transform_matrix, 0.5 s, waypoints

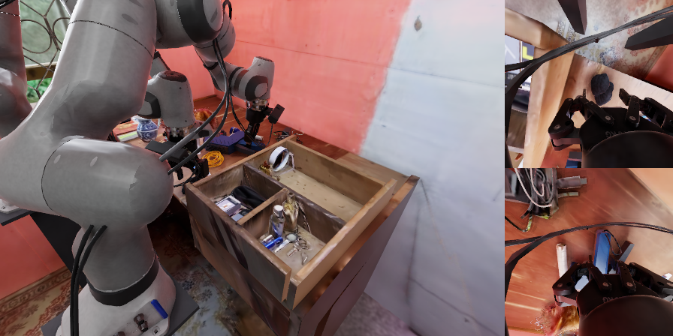R 635 -49 31, -6 13 -99, -92 -39 0, 45. L 304 -79 34, 0 0 -100, -27 96 0, 77. Camera -49 -660 538, 62 54 -57, 66 -75 1
right matrix: 0.387 -0.920 -0.062 0.635 -0.910 -0.392 0.134 -0.049 -0.147 0.004 -0.989 0.031; gripper: 0.045
left matrix: -0.963 -0.271 -0.002 0.304 -0.271 0.963 -0.001 -0.079 0.002 0.000 -1.000 0.034; gripper: 0.077

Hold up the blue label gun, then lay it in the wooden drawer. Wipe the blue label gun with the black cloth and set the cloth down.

right matrix: 0.389 -0.919 -0.061 0.636 -0.909 -0.394 0.135 -0.049 -0.148 0.003 -0.989 0.019
left matrix: -0.962 -0.272 -0.001 0.304 -0.272 0.962 -0.002 -0.080 0.002 -0.002 -1.000 0.021; gripper: 0.078
